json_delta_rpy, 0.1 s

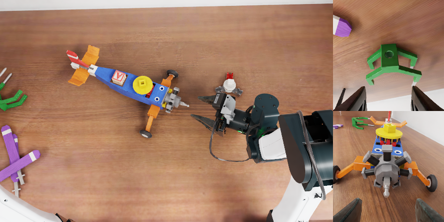R 340 -74 93, 41 89 -17, 91 -40 10, 53. L 358 544 96, 45 -24 -86, 53 85 5, 45. Camera 24 20 904, 36 0 -93, -3 -100 -1

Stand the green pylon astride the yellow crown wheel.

{"right": {"grip": 0.55}, "left": {"position": {"x": 0.8, "y": 1.1, "z": -1.9}, "rotation": {"roll": -0.1, "pitch": 0.0, "yaw": 0.5}}}
